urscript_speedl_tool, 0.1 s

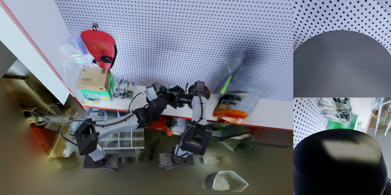R 131 754 482, -82 40 40, -30 30 -91, 79. L 74 684 473, 20 20 96, 80 -60 -4, 66. Camera 1314, 0 85 53, 100 0 0

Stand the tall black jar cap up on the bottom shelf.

speedl(in_tool([-0.003, 0.003, 0.001, 0.00, 0.00, 0.00]), a=5) # right
rq_move(157) # right
speedl(in_tool([0.000, 0.000, 0.000, 0.00, 0.00, 0.00]), a=5) # left
rq_move(187) # left
